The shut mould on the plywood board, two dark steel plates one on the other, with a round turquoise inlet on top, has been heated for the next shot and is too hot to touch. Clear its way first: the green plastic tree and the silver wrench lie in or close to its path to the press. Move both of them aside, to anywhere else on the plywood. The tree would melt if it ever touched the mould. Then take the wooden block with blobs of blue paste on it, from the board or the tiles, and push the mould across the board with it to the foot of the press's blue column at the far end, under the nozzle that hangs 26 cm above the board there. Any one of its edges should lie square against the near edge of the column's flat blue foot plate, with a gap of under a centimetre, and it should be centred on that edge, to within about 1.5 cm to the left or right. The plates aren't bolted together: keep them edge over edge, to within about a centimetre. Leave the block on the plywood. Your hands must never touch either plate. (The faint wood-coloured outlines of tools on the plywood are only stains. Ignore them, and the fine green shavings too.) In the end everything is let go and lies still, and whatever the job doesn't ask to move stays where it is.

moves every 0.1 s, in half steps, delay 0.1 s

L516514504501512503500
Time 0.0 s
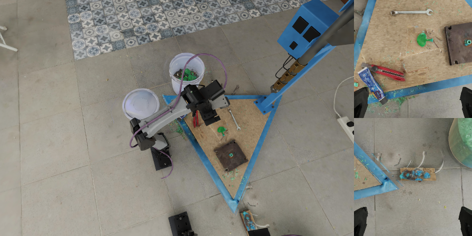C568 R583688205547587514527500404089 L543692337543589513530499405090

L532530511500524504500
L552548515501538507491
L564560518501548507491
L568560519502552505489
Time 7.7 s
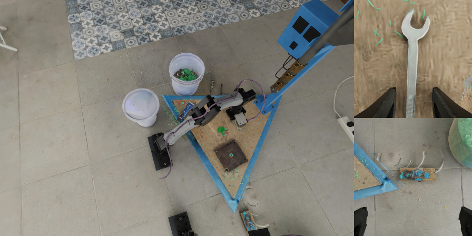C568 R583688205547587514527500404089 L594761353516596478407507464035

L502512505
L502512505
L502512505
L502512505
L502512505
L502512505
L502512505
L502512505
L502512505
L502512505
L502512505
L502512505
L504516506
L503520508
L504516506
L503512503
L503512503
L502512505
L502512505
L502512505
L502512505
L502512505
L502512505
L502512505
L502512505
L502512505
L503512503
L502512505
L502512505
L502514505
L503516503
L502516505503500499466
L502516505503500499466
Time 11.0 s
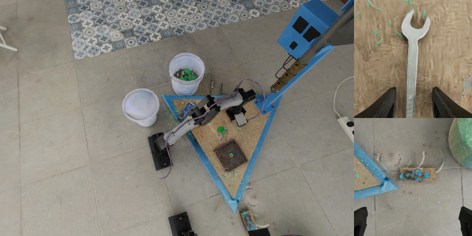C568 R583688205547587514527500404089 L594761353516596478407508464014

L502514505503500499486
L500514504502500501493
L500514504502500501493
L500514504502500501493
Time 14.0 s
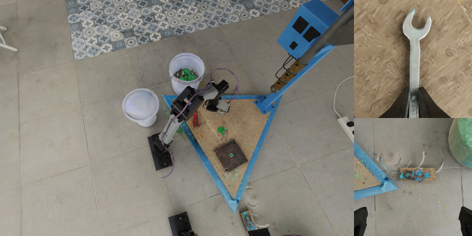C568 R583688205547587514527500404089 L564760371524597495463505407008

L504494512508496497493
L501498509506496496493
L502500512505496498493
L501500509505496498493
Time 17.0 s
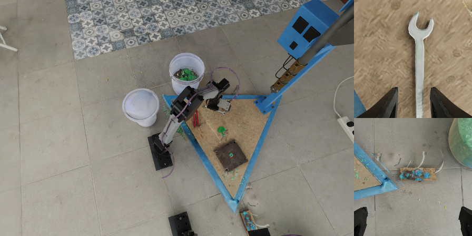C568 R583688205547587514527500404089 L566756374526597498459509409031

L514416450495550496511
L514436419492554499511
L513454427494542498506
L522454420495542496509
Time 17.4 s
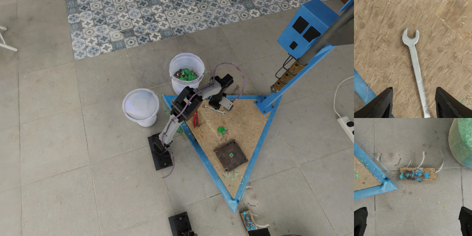C568 R583688205547587514527500404089 L567749367521597489438505422041

L524450421497544492509
L521450439497534490505
L520452435497536492509
L521456422497540492508
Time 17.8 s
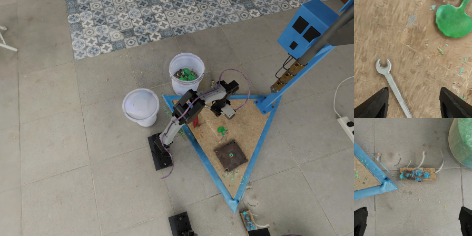C568 R583688205547587514527500404089 L568748358517597484426502432051

L520458437497534492505
L521460429497536492509
L519462428496534494508
L518464430496532494500
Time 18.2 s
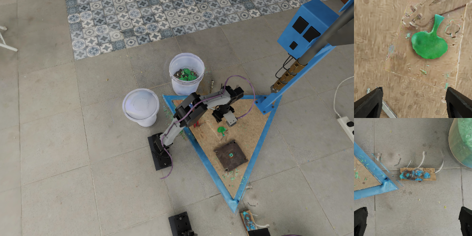C568 R583688205547587514527500404089 L570747348512597480416499446063

L517474438496538494509
L514482450495542496509
L511484468495534496505
L512494481495524496500
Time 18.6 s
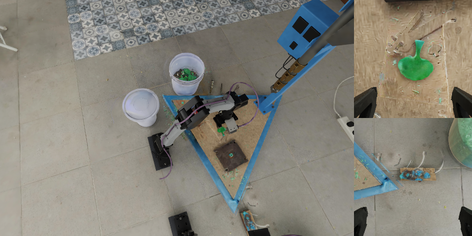C568 R583688205547587514527500404089 L572747338506597477406498465073

L508506490495516496500
L508512492495512496500
L509512493495510496500
L508516492497508497500
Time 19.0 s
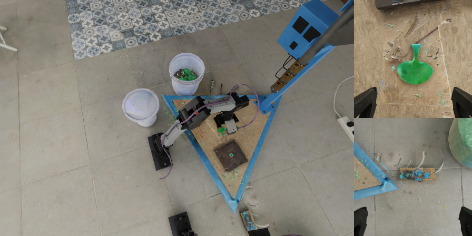C568 R583688205547587514527500404089 L572748338505597477405498470073

L508518492496508498500
L508520492496506498500
L509516495497506497500
L507510494497504497500
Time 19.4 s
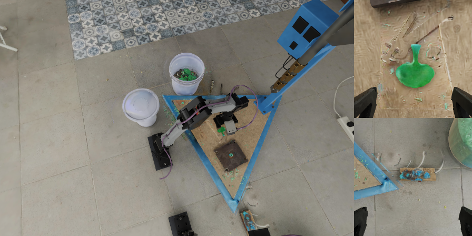C568 R583688205547587514527500404089 L572751338505597477404498472073

L507504494497504497500
L507500494497504497500
L506498496497504497500
L506498496
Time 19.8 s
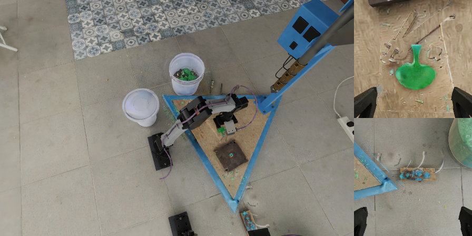C568 R583688205547587514527500404089 L572752338505597477404498472073

L505498493
L505500493
L505498493
L507498494
L507498494
L507498494
L506498496
L506498496
L503520493494506498500
L502536490494508498500
L502540490493508497500
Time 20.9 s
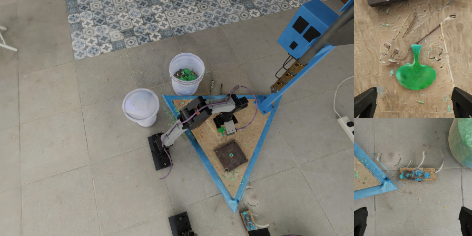C568 R583688205547587514527500404089 L572753338505597477404498473073

L504540491493506497500
L511530494496506494500
L514520493496504494500
L512518492496504494500
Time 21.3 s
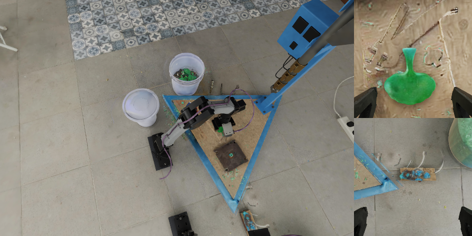C568 R583688205547587514527500404089 L571760337503597476403497475073

L511518494496502494500
L508520492495502496500
L509520493495502496500
L508520492495502496500
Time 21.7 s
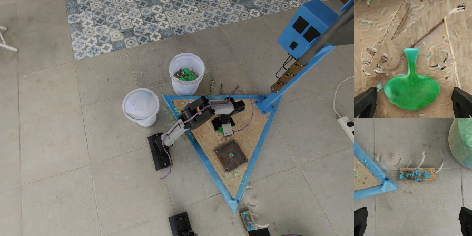C568 R583688205547587514527500404089 L571761337504597476403498475073

L507514494
L504508495496500498500
L503508493
L503508493
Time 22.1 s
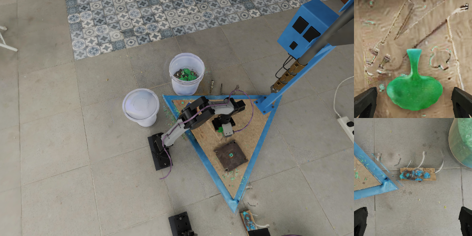C568 R583688205547587514527500404089 L572761337505597476403499476073

L503508493
L502508494
L502508494
L502508494
L502508494
L503508493
L502506494
L502506494
L500506496
L500506496
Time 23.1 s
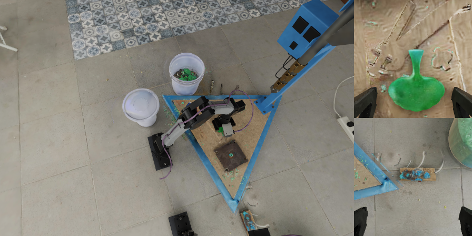C568 R583688205547587514527500404089 L572761337506597476403500476073

L500506496
L500506496
L500506496
L499506497
L497506497
L497506497
L497506497
L497506497499500502460
L497506497499500502460
L496506498498500504460
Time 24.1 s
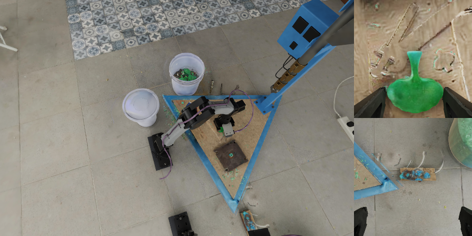C568 R583688205547587514527500404089 L573761337507597475403500475052

L494506500500500504460
L494506500500500504460
L494506500500500504460
L505484504501500498490
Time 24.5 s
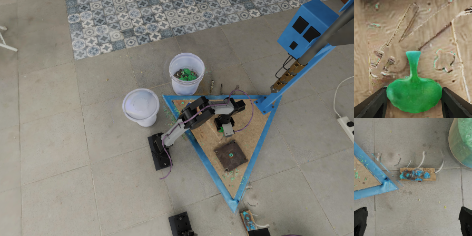C568 R583688205547587514527500404089 L573761337507597475403500475052

L516464509503500493490
L518430508504500491490
L520398508504500491490
L491394501503500493490
L456402491502498494490
L432416481
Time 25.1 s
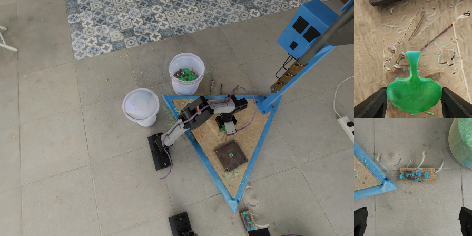C568 R583688205547587514527500404089 L572755337507597475403501475052

L420434478501498498490
L423448483
L424462486
L427472487505500493490
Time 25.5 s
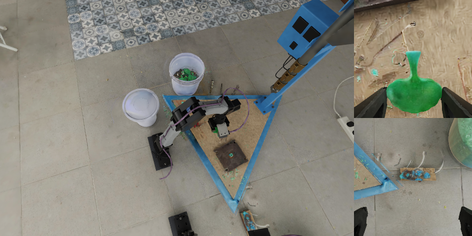C568 R583688205547587514527500404089 L559752332503596473404496474052

L437480491506500490490
L446484495506502490490
L471498503507502488490
L497506512509502489490
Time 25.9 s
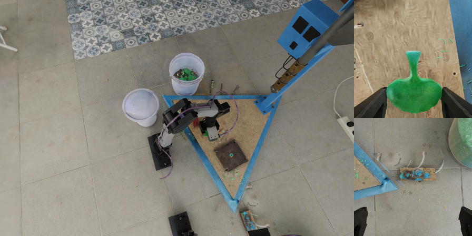C568 R583688205547587514527500404089 L545754328500596471404492473052

L511508515510502487490
L515508515509502489490
L514508514508502490490
L510508513506502492490
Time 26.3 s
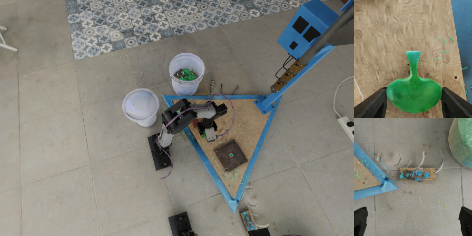C568 R583688205547587514527500404089 L545758328503596472404495474052

L510500513506500492490
L508498512505500493490
L510496513505500493490
L508500512505500493490
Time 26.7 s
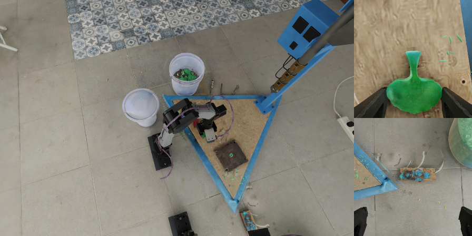C568 R583688205547587514527500404089 L546761328503596473404496474052

L506502511504500495490
L506502511504500495490
L506502511506502496525
L506502511506502496525
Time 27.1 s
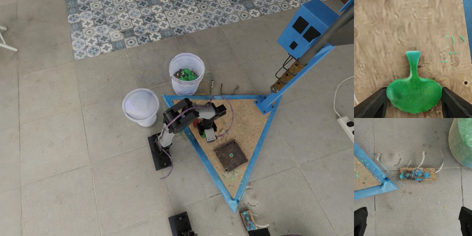C568 R583688205547587514527500404089 L546761328504596472404496473054

L506502511506502496521
L505502513508502497500
L505502513508500497500
L505502513508500497500
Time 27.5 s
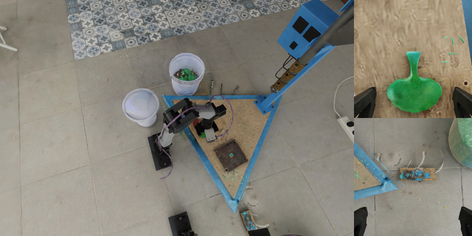C568 R583688205547587514527500404089 L546761328504596472404497474075

L505502513508500497500
L504502512508500497500
L504502512508500497500
L504502512508500497500
L504502512508500497500
L504502512508500497500
L504502512508500497500
L504502512508500497500
L504502512508500497500
L504502512508500497500
L504502512508500497500
L504502512508500497500
L505502513508500497500
L517480518510500491500
L528458520512500486500
L530422521507500483500
L535386521504500480500
L540378493498502480500
L536386461492502484500
L525410435485502489500
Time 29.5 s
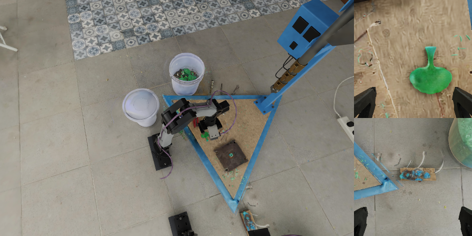C568 R583688205547587514527500404089 L551750329511595472404503474075

L527434418483502493500
L532444416484498491500
L541448415487496488500
L534452445492494488500
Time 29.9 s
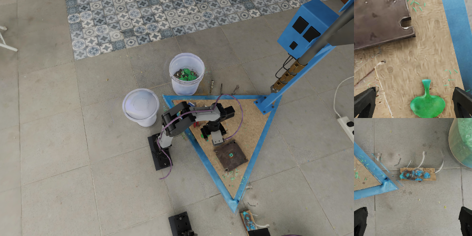C568 R583688205547587514527500404089 L554748315507593463403499477075

L539454447491494485500
L544454440492492484500
L550456425490494483500
L543458442492496484500
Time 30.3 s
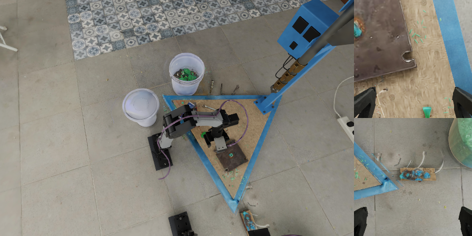C568 R583688205547587514527500404089 L557747307508591460403498477075

L543458444489494485500
L546460441488494487500
L551462424486494486500
L544464440488496487500
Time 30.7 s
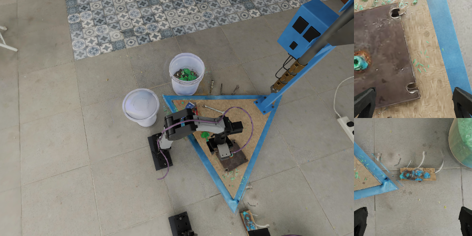C568 R583688205547587514527500404089 L561747297509589456403498476075

L550464441486494486500
L554462438486494486500
L560462423485496483500
L552460437487498484500
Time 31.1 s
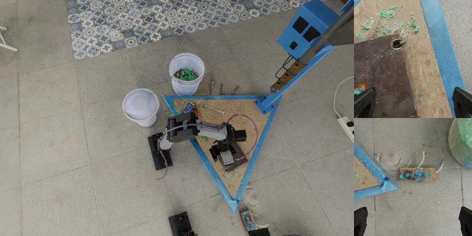C568 R583688205547587514527500404089 L564747286509587451403497476075

L554458438487496484505
L557456435485494483505
L563458420483496484500
L553458435485498483500
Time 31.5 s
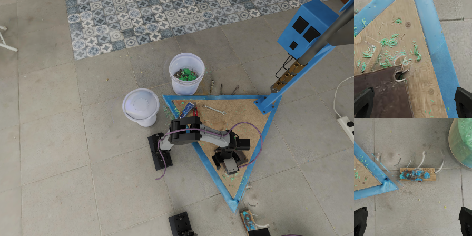C568 R583688205547587514527500404089 L568748276510584447403496476079

L555456436485496485500
L557454430485496485500
L564454418483496484500
L553454433485498483500
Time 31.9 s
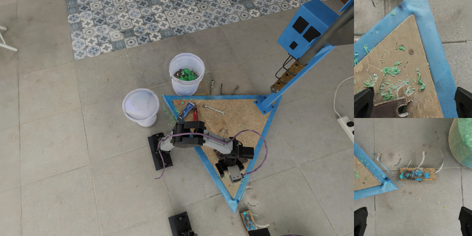C568 R583688205547587514527500404089 L572748266510582443403496477079

L552452433483498484500
L556450428483496484500
L566450415481496483500
L553452433483498482500
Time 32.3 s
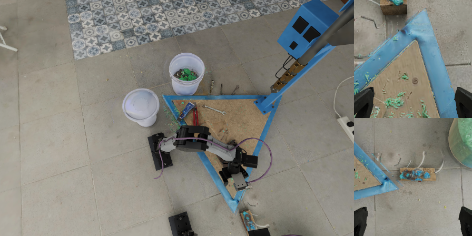C568 R583688205547587514527500404089 L577749254511578439403495476079

L551450428481498483500
L555448425481498483500
L566446413479498483500
L554446431483498482500
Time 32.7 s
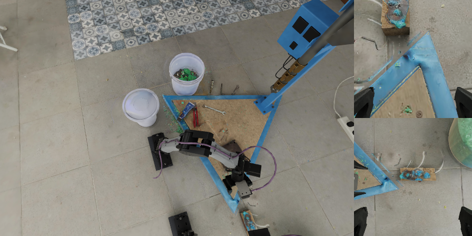C568 R583688205547587514527500404089 L581749244512575435403495477079

L549444427481498483500
L553444424481498483500
L563444409477498482500
L554444431481498483500
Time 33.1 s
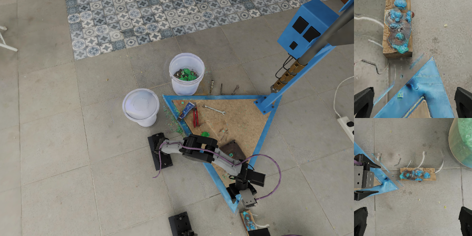C568 R583688205547587514527500404089 L585749235512572432403494477079

L548444427481500483500
L552442422481498483500
L562442407479498483500
L559460414476498484505
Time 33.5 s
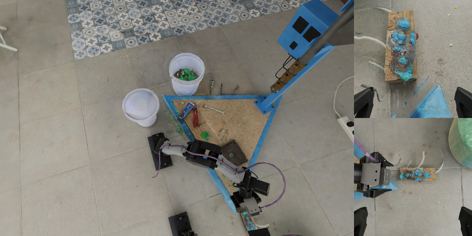C568 R583688205547587514527500404089 L590750223513568428403494477079

L548476425475500483505
L541482441476500484500
L540476450476500484500
L542466461480498481500
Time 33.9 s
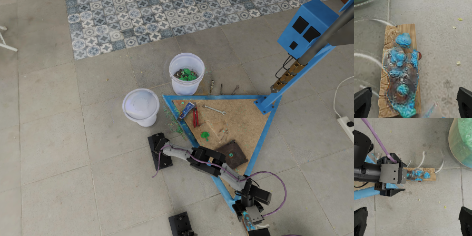C568 R583688205547587514527500404089 L592757215512564424403492478083

L541454469481498479500
L538448477483500478500
L532452481484500481500
L527462483487500484500
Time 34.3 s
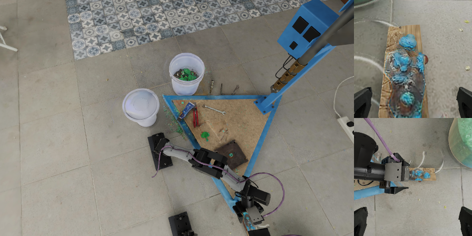C568 R583688205547587514527500404089 L594759213514560421403493478083

L523470486489500485500
L521474487488500487500
L518474488490500487500
L518470488490500487500
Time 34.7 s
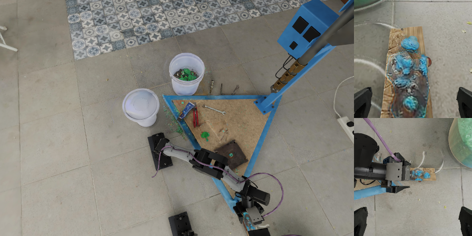C568 R583688205547587514527500404089 L595761212515559420403494478083

L518464488492500488500
L517460490492500488500
L517460490492500488500
L517460490492502488500
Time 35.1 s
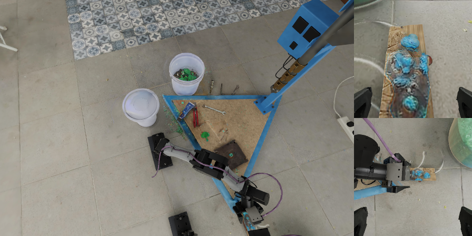C568 R583688205547587514527500404089 L595762212515558420403494477083

L517460490492502488500
L517460490492502488500
L517460490492500488500
L518460488493500486500
L517460490493500486500
L517460490493500486500
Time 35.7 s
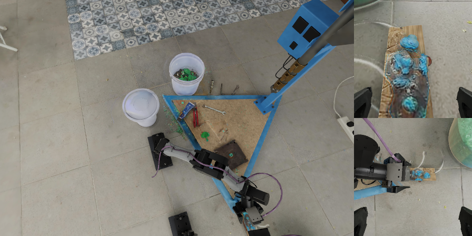C568 R583688205547587514527500404089 L595762212515558420403494478083

L516460492494500489500
L517458490494500489500
L500500500500500500500
hold
hold
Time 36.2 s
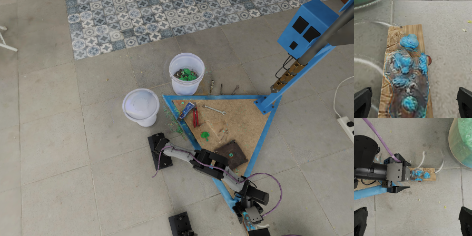C568 R583688205547587514527500404089 L594763212514558420403493478083

L505484498
L511470494497500492500
L517456490494500489500
L525436487490500483500
